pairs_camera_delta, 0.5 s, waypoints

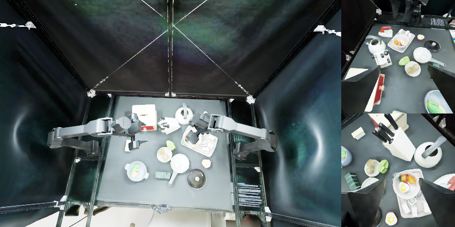R 127 91 1048, -44 16 88, 61 -67 42, 61. L -137 104 976, 73 16 66, 13 92 -36, 86. Camera 1226, 0 -39 -92

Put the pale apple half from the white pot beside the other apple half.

R: position x=+11 y=+50 z=+80 rotation rx=-22.3 ry=+26.4 rz=+11.9 grip=+1
